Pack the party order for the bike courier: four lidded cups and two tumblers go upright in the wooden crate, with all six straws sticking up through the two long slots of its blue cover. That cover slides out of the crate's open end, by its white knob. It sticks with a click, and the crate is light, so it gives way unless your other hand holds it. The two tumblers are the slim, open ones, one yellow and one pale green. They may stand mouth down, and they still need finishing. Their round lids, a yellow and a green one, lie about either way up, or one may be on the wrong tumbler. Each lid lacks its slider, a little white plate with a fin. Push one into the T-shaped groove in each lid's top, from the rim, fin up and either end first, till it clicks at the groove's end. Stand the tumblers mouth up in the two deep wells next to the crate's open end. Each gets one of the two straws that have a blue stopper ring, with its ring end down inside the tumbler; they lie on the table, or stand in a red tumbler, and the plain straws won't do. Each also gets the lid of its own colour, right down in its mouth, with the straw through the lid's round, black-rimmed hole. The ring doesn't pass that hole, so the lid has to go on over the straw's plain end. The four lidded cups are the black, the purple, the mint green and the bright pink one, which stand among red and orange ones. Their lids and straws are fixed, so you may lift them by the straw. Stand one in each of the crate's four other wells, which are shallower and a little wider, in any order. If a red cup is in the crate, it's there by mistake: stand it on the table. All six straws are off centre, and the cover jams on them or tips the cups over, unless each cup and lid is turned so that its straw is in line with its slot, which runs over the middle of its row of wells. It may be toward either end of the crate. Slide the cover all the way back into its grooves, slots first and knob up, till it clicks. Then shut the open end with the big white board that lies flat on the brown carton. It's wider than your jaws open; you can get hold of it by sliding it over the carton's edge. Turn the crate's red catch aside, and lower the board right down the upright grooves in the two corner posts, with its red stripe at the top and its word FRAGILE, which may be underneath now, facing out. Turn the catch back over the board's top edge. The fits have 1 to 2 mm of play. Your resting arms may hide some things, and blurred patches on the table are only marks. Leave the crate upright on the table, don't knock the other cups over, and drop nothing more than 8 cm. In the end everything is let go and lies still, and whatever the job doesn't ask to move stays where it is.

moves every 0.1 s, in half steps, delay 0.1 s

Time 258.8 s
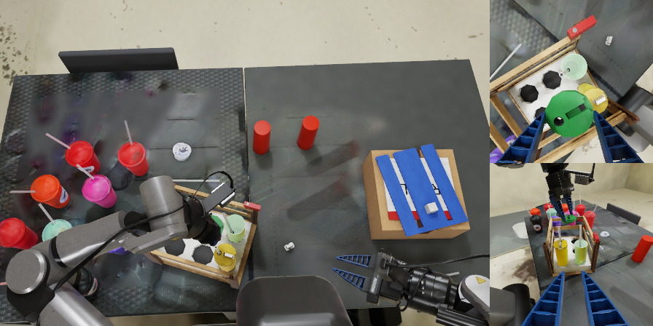C568 R548749287412534534536500593023e625683213 L475764312524596516569495428060e402707276

hold
L507502506
L517500512
L533500527499502503490
L543500539e545476543
L544500537e540466538
L534498535
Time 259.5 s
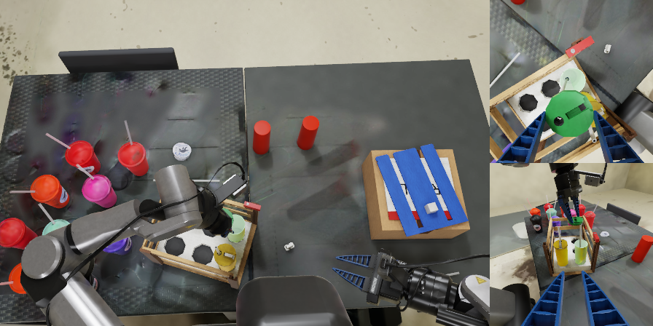C568 R548749287412534534536500593023e625683213 L481764317524596515568494427060e407706281

L522504518
L507510506
L500510500e501470502
L502506499e501458502
L496502502
